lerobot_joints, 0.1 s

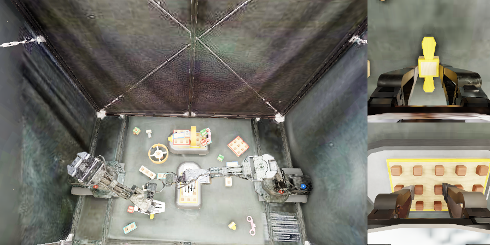R joints 2 27 -6 0 68 3, -22 0 72, -1 -1 -100, -100 1 1, 45. L joints -27 7 37 0 45 -118, -152 194 20, 0 0 -100, -1 -100 0, 31. Camera -219 19 1228, 44 2 -90, 3 -100 0
{"right_j1.pos": 2.4, "right_j2.pos": 27.1, "right_j3.pos": -6.1, "right_j4.pos": -0.3, "right_j5.pos": 68.3, "right_j6.pos": 3.4, "right_grip.pos": 85, "left_j1.pos": -27.5, "left_j2.pos": 7.0, "left_j3.pos": 37.1, "left_j4.pos": -0.3, "left_j5.pos": 45.1, "left_j6.pos": -118.2, "left_grip.pos": 58}

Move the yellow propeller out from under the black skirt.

{"right_j1.pos": 2.8, "right_j2.pos": 26.8, "right_j3.pos": -6.1, "right_j4.pos": -0.2, "right_j5.pos": 68.4, "right_j6.pos": 3.5, "right_grip.pos": 0, "left_j1.pos": -27.5, "left_j2.pos": 7.0, "left_j3.pos": 37.1, "left_j4.pos": -0.3, "left_j5.pos": 45.1, "left_j6.pos": -118.2, "left_grip.pos": 0}
